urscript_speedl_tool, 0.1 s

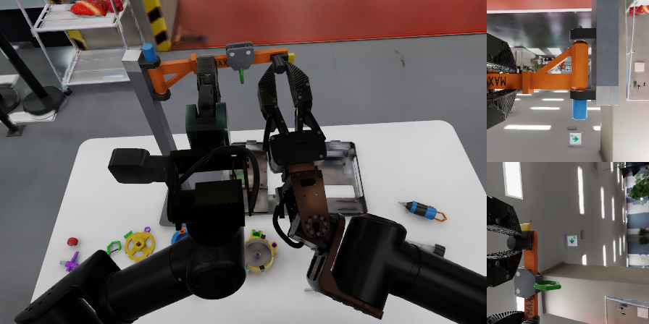R 40 360 426, -12 -35 93, -99 -1 -13, 18. L -73 361 439, -5 -2 100, 1 -100 -2, 20. Camera 845, -4 82 56, 100 5 0

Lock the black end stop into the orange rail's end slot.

speedl(in_tool([0.008, 0.002, 0.018, 0.00, 0.00, 0.00]), a=5) # right
rq_move(255) # right
speedl(in_tool([0.000, 0.000, 0.000, 0.00, 0.00, 0.00]), a=5) # left
rq_move(255) # left
